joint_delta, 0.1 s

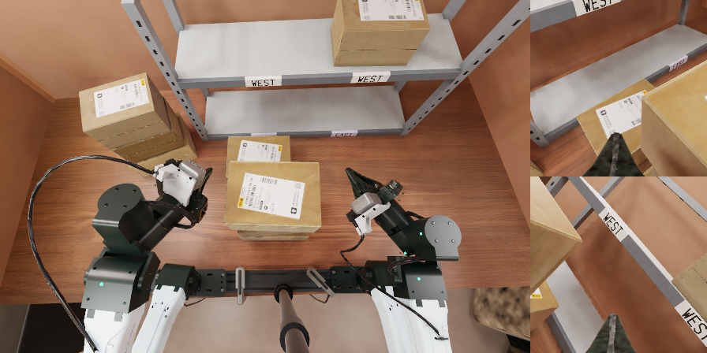R joints -1 20 17 4 -38 -46, 229 -157 283, 81 58 4, 39 -58 71, 0. L joints -7 35 43 -33 25 16, 229 144 304, 77 -51 -38, -58 -81 -10, 0. Camera 50 10 786, 33 3 -94, -2 -100 -4

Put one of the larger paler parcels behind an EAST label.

R515487488500496495500 L504488488501517509500
